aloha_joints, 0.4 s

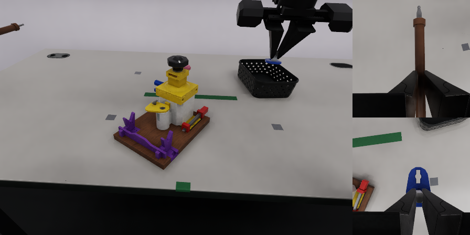R joints 25 94 70 -58 7 35, 293 -198 176, 21 -3 -98, -14 -99 0, 10. L joints 20 62 52 -56 18 32, 246 365 213, 42 -11 -90, -25 -97 0, 11. Camera -110 -2 301, 80 2 -60, 4 -100 2
[0.355, 1.087, 0.913, -0.978, 0.313, 0.563, 0.13, 0.444, 1.642, 1.225, -1.014, 0.114, 0.603, 0.13]

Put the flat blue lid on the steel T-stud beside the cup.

[0.355, 1.087, 0.912, -0.977, 0.312, 0.563, 0.00, 0.690, 1.669, 1.251, -1.083, 0.194, 0.985, 0.00]
